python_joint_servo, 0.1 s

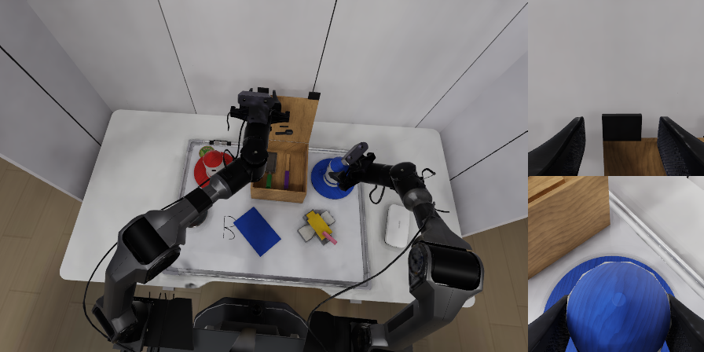R joints -4 113 -73 54 42 -94, 457 -228 89, 43 52 -74, 78 -62 1, 60. L joints -40 123 -108 -93 -40 86, 548 18 287, 98 -1 -17, -1 -100 0, 51. Camera 63 -20 876, 40 2 -92, 9 -100 1
right.servo_j([-0.063, 1.968, -1.276, 0.942, 0.737, -1.649])
right.gripper.move(0.060)
left.servo_j([-0.695, 2.145, -1.890, -1.621, -0.699, 1.494])
left.gripper.move(0.051)

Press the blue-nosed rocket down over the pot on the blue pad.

right.servo_j([-0.060, 1.957, -1.275, 0.910, 0.738, -1.632])
right.gripper.move(0.086)
left.servo_j([-0.674, 2.197, -1.969, -1.655, -0.678, 1.543])
left.gripper.move(0.050)
